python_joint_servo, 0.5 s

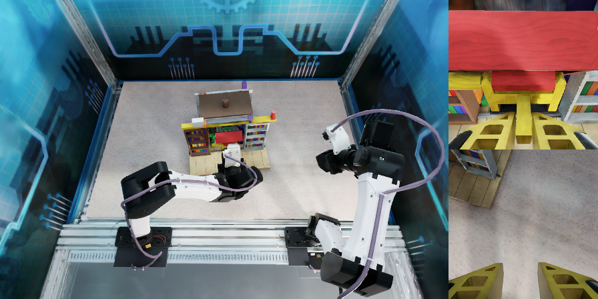R joints -20 54 68 -78 -23 -38, 200 -305 252, 52 24 -82, 42 -91 0, 23. L joints -69 107 57 2 -67 -47, 285 -10 124, 95 9 -29, 9 -100 1, 10. Camera -152 -7 942, 48 2 -88, 0 -100 -2
right.servo_j([-0.344, 0.940, 1.189, -1.354, -0.408, -0.660])
right.gripper.move(0.023)
left.servo_j([-1.205, 1.866, 0.991, 0.037, -1.176, -0.812])
left.gripper.move(0.010)

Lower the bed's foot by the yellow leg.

left.servo_j([-1.223, 1.902, 0.991, 0.002, -1.211, -0.858])
left.gripper.move(0.008)
